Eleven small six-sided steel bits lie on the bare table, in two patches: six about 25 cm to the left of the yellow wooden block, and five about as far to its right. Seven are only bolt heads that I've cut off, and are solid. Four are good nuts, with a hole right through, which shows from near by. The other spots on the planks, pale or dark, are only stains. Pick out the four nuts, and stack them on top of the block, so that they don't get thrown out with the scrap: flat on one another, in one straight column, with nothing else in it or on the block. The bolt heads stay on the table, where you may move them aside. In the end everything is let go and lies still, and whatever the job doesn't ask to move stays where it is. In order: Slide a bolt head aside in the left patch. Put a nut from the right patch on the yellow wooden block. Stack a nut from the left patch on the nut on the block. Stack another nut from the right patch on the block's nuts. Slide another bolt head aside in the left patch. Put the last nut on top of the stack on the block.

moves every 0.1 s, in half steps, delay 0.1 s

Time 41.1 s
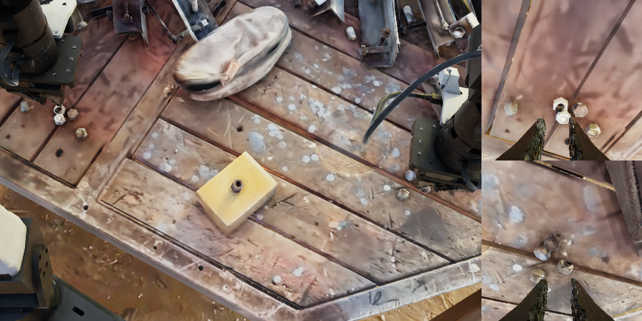C566 R573665321499600498598501480022 L452664346499600499600501492021

hold
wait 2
R502504501501506498500 L499502502500534500500
R504506500501512498500 L499502502500570500500
R504506500501518498500 L499502502500600500500
R506508501501524498500 L499502502500618500500
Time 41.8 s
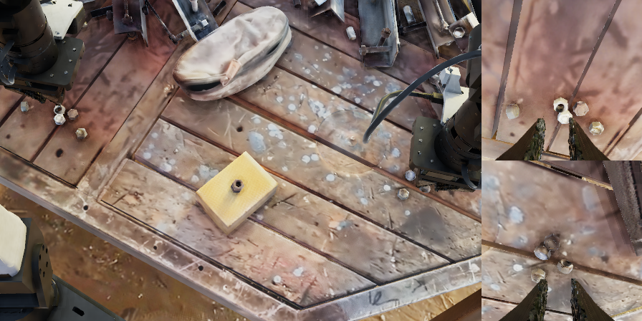C566 R573665321499600498598501478022 L452664346499600499596501471021

R507510499501526498500 L499502502500626500500
R507512499501528498500 L500502500500630500500
R507514499501528498500 L503490499500612500508
R507514499500528500500 L506478496500592500508
R507518499500526500500 L520474492500578500500
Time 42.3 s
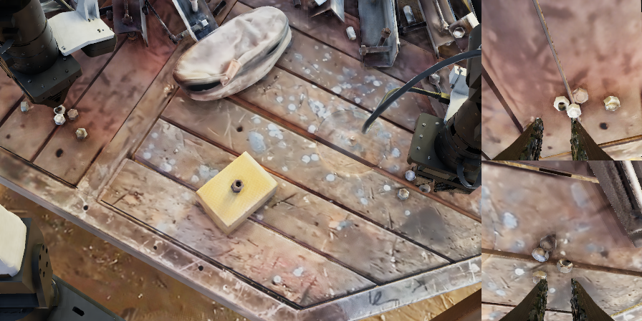C566 R573665321499600499594500465022 L452663347499600500558501419028

R507520499501526498500 L529478483497570501500
R504520500501520498500 L524486479497552501500
R504522500501518498500 L517502480496544500500
R505524498498516499500 L512512481496540500500
R507524499498514499500 L513518480496538500500
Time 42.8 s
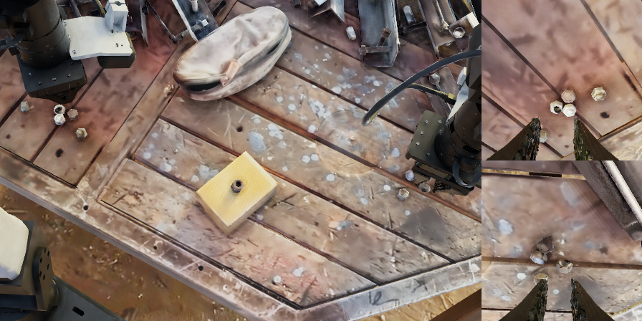C566 R573665321499600499590500456022 L456661347499600502531502405028

R507524499498512499500 L510518480496530500500
R505526498498512499500 L506518480496520500500
R505530498498512499500 L501516485497512501500
R505534498498510499500 L500516487497510501500
R505540498498508499500 L500514487497508501500
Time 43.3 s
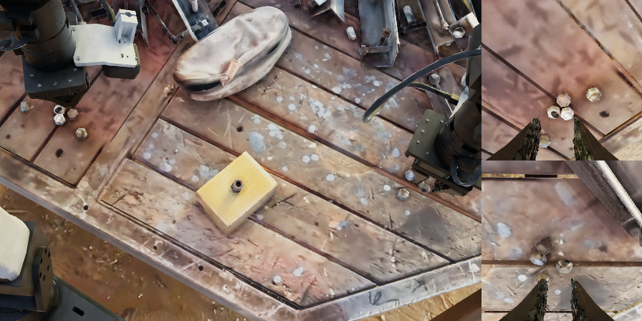C566 R573665321499600499588500452022 L458661346499600501521501402028

R506544496498506499500 L500514487497508501500
R505546496498506499500 L498512490497506501500
R505544496498506499500 L499506497
R505538498
R505534498
